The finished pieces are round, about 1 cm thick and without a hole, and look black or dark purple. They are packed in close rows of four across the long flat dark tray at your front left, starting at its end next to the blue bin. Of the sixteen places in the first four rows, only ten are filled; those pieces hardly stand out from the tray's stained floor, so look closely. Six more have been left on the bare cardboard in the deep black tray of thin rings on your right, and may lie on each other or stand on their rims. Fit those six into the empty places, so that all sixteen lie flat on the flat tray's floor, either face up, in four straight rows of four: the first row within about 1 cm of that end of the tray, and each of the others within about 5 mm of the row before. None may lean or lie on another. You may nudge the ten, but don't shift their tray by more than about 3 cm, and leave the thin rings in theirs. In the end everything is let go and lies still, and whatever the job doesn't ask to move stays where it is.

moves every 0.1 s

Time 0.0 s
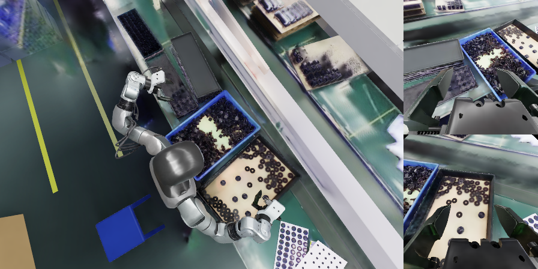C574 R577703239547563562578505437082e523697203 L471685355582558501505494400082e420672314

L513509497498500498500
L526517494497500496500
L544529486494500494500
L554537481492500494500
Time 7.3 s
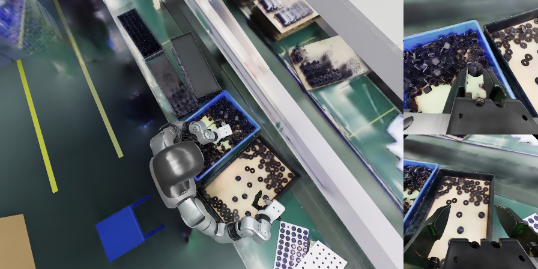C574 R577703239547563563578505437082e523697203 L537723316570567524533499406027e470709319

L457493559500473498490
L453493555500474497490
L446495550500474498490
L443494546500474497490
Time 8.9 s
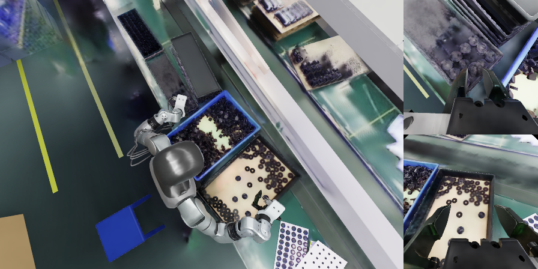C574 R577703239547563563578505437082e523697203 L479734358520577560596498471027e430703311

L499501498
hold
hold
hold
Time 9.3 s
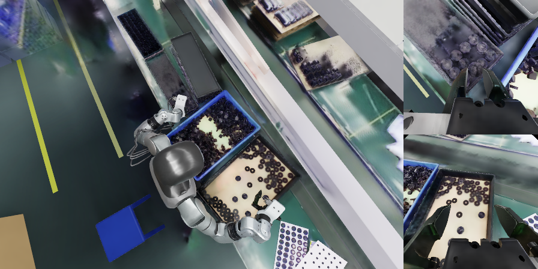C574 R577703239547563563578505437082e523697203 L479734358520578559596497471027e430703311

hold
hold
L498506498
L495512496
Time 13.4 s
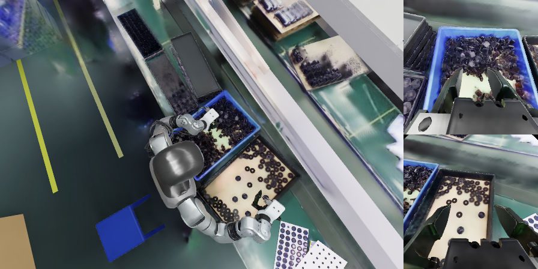C574 R577703239546563563578505437082e523697203 L526720331565564541556496417045e458707323

L550505443500528503500e547498503
L545504439500527503500
L541506436500528503500
L536505434501528503500
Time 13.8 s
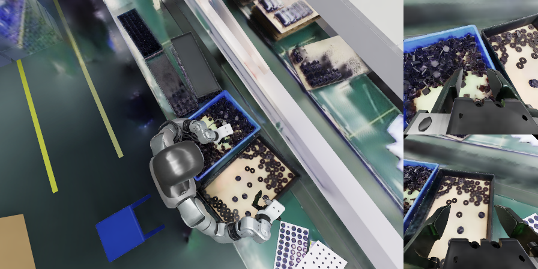C574 R577703239546563563578505437082e523697203 L542721309574566516525496403045e474706321

L533505433502528504500
L526506430502527505500
L521508429502527506500
L513511429503526508500
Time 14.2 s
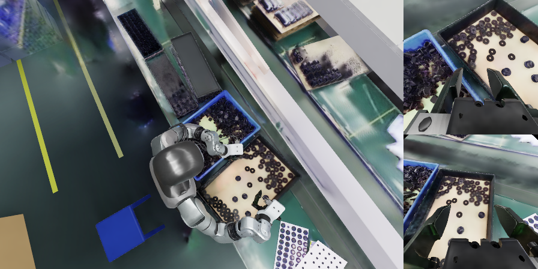C574 R577703239546563563578505437082e523697203 L551723284571570492492497400045e489704314

L509514430504525510500e536490464
L504524435506525515500e533486462
L502532444508525519500
L501534465509519518500
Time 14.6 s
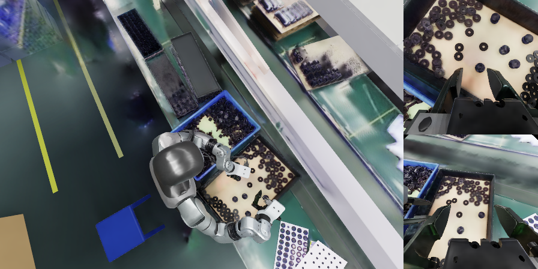C574 R577703239546563563578505437082e523697203 L552731261552582476463497407045e500699302

L499532478509514516500
L500520493506507509500
L501508498504503503500
L502499499
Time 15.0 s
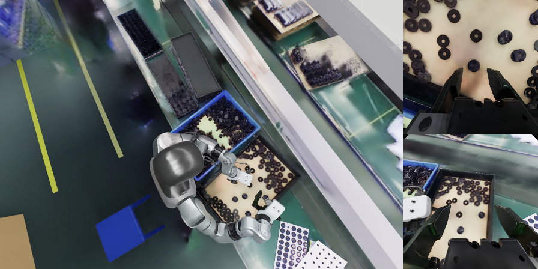C574 R577703239546563563578505437082e523697203 L551739257540589477456497411045e504695296

L503496500
L503495499
L503495499
L503495499
L502497498
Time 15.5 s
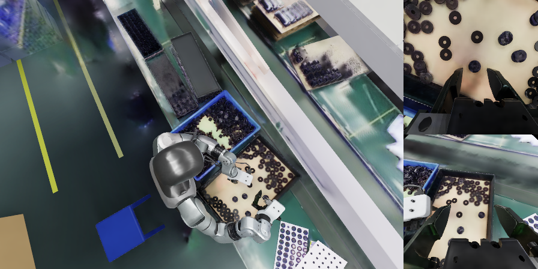C574 R577703239546563563578505437082e523697203 L551738258540589478455498411045e504694296

L501498499
hold
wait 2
L502508499502500504500
L503517498504500508500
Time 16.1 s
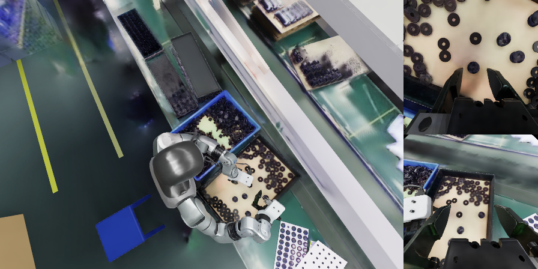C574 R577703239546563563578505437082e523697203 L552739256539589478454498411045e505693295

L503524502504499507500
L501525505503498505500
L500516504
L500509504
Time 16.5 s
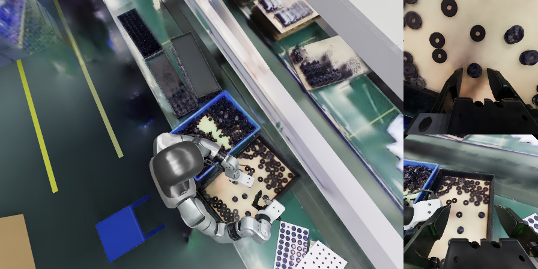C574 R577703239546563563578505437082e523697203 L553745257535592481455498411045e506691291

L499503502501500501467
L499502502501500501467
L499501502501500501479
L499502501501500501486
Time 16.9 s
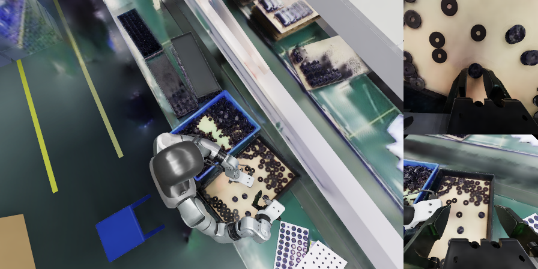C574 R577703239546563563578505437082e523697203 L553745257534592481455498410027e506691291

L499501501500500500486
L499501501500500500486
hold
hold
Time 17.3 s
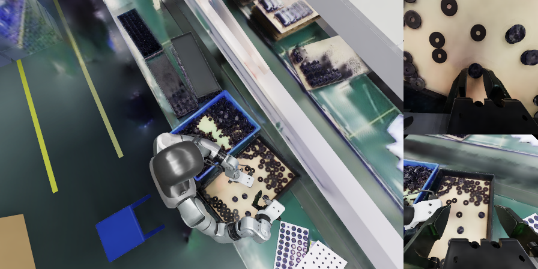C574 R577703239546563563578505437082e523697203 L553745257534592481455499411027e506691292

hold
R489509498496498502464 L500485502497499495490
R478518496493495504464 L500468503494498488490
R463529494488491507477 L500450515490491480490
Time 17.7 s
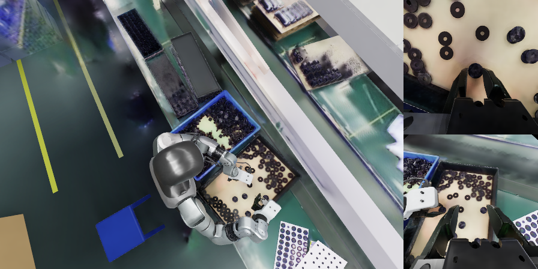C574 R572708238542568560579505439049e519698200 L552741260542589481458500409027e503695297

R456533493486489507495 L501439526489484474490
R451537493484488507500 L499446543490479476490
R450538493483488506500e469495478 L499456558493477479490
R457540494483489506500e475493482 L495470564495477484490
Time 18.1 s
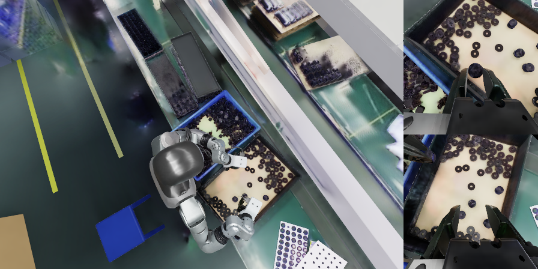C574 R555723234527583549586501449046e509698194 L551727277565575488483500402027e492704308

R461541497484490507500 L492478570498475487490e467515521
R477536500488494505500 L485483568498475490490e466514516
R487531499489496504500 L479486570500473492490
R496519498493499502500 L471488572501472494490
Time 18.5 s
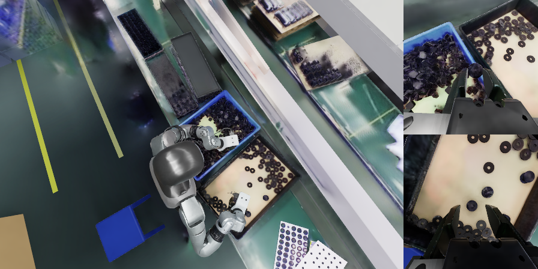C574 R546734234518591538590501456046e506697192 L545724303572568510515500401027e479709315

R499509497496500501500 L466490566500473495490
R501503497 L461491562499473496490
R501501497 L458492561499472497490
R501501497 L453494558499473497490
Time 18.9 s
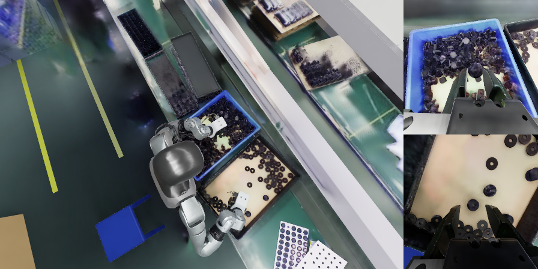C574 R546736234517591537590501457046e506698192 L530723325565568534546499411027e464710319

R501500498 L450495556499473497490
L445497552500474498490
L444497548500475498490e450487497
L440497545500476498490e448485492
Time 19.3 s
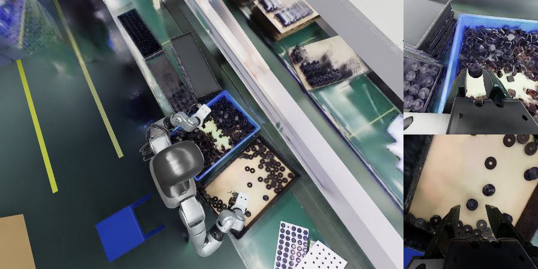C574 R546736233518592536590500456046e506698192 L509725343550569552572500430027e447708318

L438497542500477497490
L438499543500477497490
L438500545501476498490
L449506552498475501490
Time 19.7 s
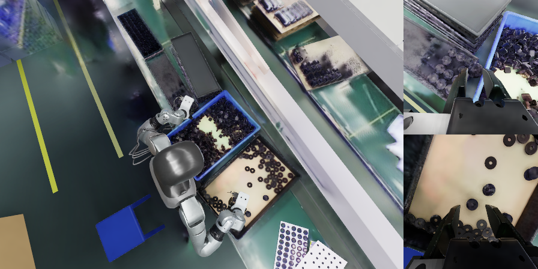C574 R546736233518592536590500456046e506698192 L488727357536570561588497452027e434704313

L460511557495475503490
L477520538492482504490
L485528516490489505490
L492521501493495504490
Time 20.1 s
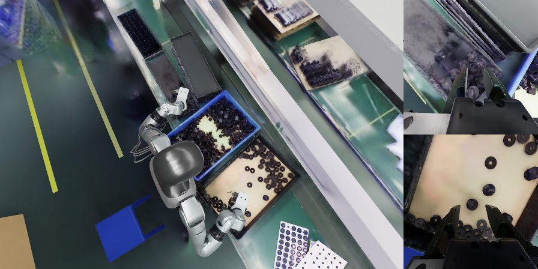C574 R546736233518592536590500456046e506698192 L482734368522577560595497469027e436703316

L494511500497498503490
L495503501
L495501502
L495500502
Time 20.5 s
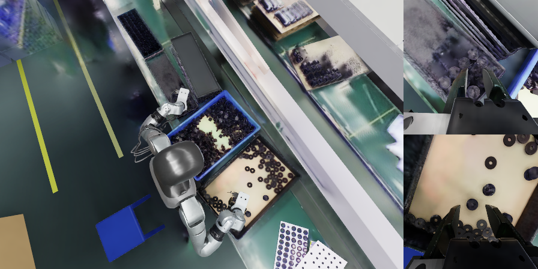C574 R546736233518592536590500456046e506698192 L481735368521578559595497469027e436703317

L495500502
L496499502
L498499502
L499499502
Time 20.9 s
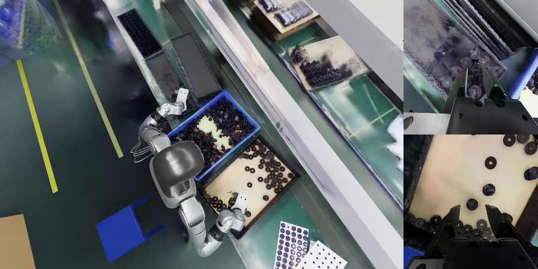C574 R546736233518592536590500456046e506698192 L480736368520578559595498470027e436703316

hold
hold
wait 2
R500512499496500502500 L500503499
R500524499492500504500 L501507498
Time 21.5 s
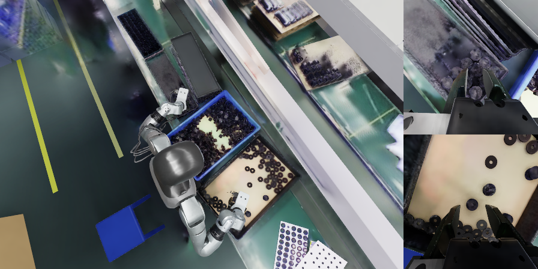C574 R546738233517592534590500456046e506698192 L480736369520578559596498471027e436703316

R500528499493500504500 L501508497
R498525499495500503500 L501508497
R499514499 L500506497
R500506500 L500506496
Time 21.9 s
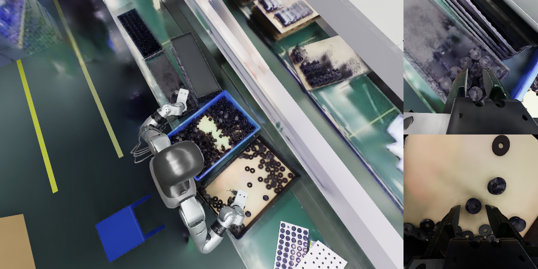C574 R546745233514595529590500456046e507700194 L480737368520578560596498471027e436704316

R501501500500500500465 L500505494
R501500500500500500465 L501504494
R501499501500500500479 L501504495
R501499500500500500486 L501504497
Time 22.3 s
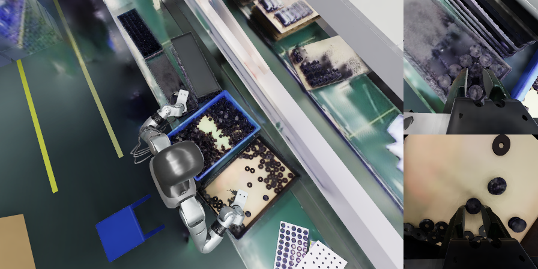C574 R546745233514595529590500456027e507700194 L480738367520578560596498471027e436705315

R501500500500500500486 L501505498e503506496
R500500500500500500486 L501506499e503506496
L500505499
L498503499
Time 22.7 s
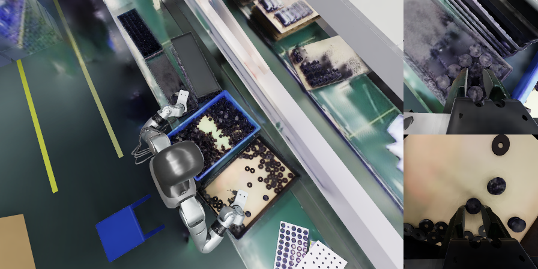C574 R546745233514595529590500456027e508700194 L480739368520578560596498470027e437706314

L500502498
L500502498
L500502498
L500502498
L500502498
hold
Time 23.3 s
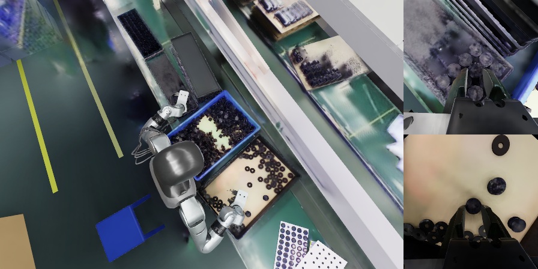C574 R546745233514595529590500456027e508700194 L480740367520578559596498470027e437706314

hold
hold
hold
R500487502501499499490 L500500500500500500514
R500475503503498499490 L500500500500500500510
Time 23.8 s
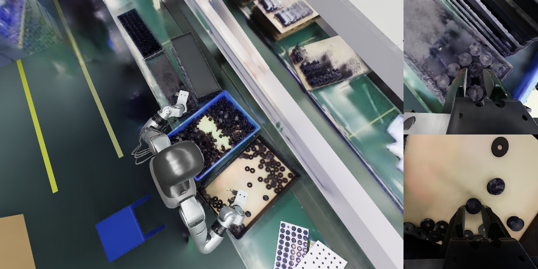C574 R546743233515595529590499456027e509699194 L480740367520578559596498471033e437706314

R499471521505490498490 L500499500500500500507
R496474539505482499490 L500498500
R493486555504475500490 L501493502
R487498559501471502490 L502489504
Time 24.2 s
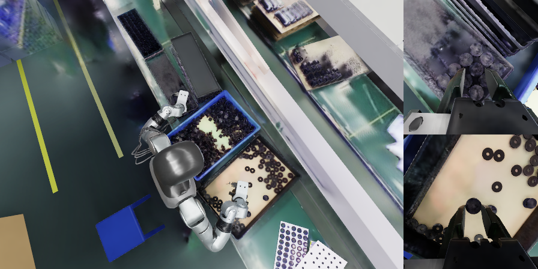C574 R547733248512592538597497478027e518697198 L480739367519578559596499471037e436706314

R487514551497475503490 L506479492504505498500
R488524540494478503490 L508473480507509496500
R491530521493488504490 L526467465510517495500
R496528508493494502490 L542466458510521494500
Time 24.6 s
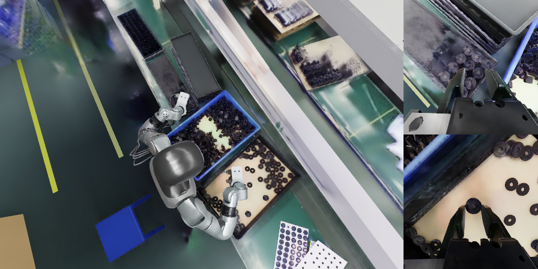C574 R542740261499594535600501501026e526698208 L484730361529572563591499459037e435705313

R500519501495499500490 L558473456507524495500
R502511501 L564483456504525496500
R503504501500500499520 L566491457501525499510
R503501502500500499520 L564496457500525501510
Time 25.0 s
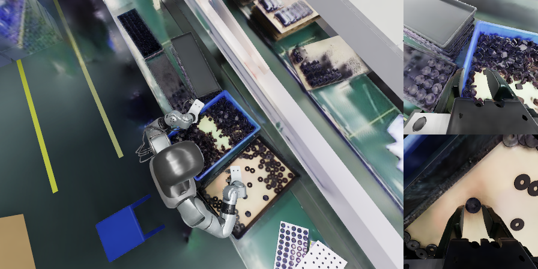C574 R542744260499595532600501502037e525699209 L508722347551565556576497435043e445708317

R502498501500500499514 L561501452499526502506
R502496501 L557505449499526503500
R502483501503500499500 L553506444499527503500
R503470501505500499500 L551505441500528503500e543498503
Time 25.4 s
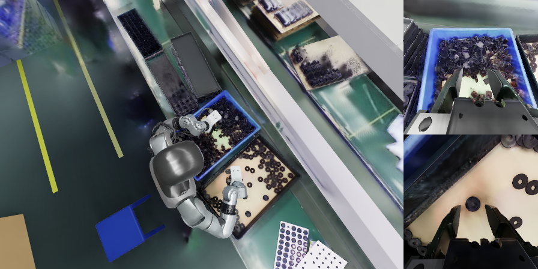C574 R543741260499595532600500501045e525698207 L529720328567565537551496414046e462709321

R512462488508502499500 L545506438501528503500e542497499
R518461475509504500500 L542506435501528503500
R528473460508507499500 L536507430500529503500
R534483456508508498500 L531507430501529504500
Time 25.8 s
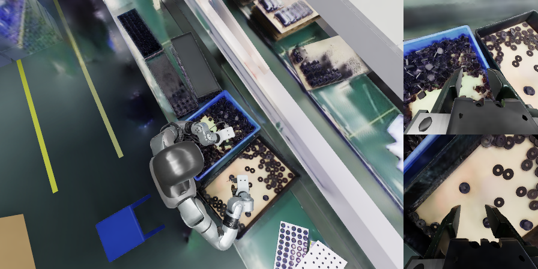C574 R548732249501592538600501495045e523692199 L544721305574566513519497402046e476708318

R535493455507508499500 L521508428501529505500
R536494457506507498500 L513508426501528506500
R528499468502505498500 L501512425502528508500
R520506477498504499500 L494514426503527510500
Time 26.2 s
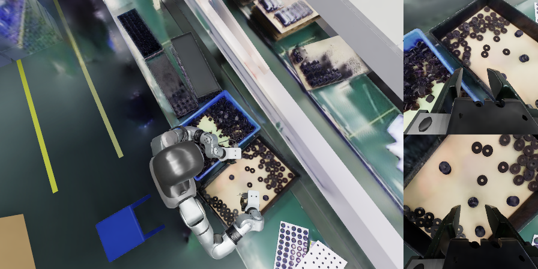C574 R558732235504591541599501487045e518690193 L547724280570571489487498401046e488706311

R510505489498503499500 L490523432505527515500e527494467
R506503494e503492498 L489531437506527519500e529489465
R503500497e502491497 L491534457508521520500
R500500500 L495533476510515518500
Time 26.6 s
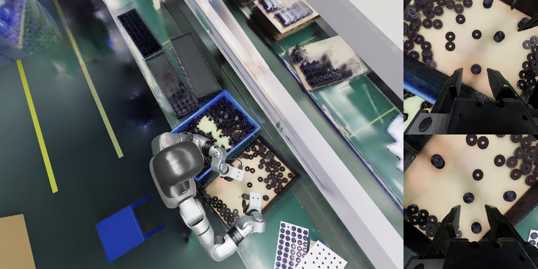C574 R560733233506592539599499486045e519688192 L544734259548584476459497409046e497704301

L497521490507508511500
L499509496504504505500
hold
L501497498
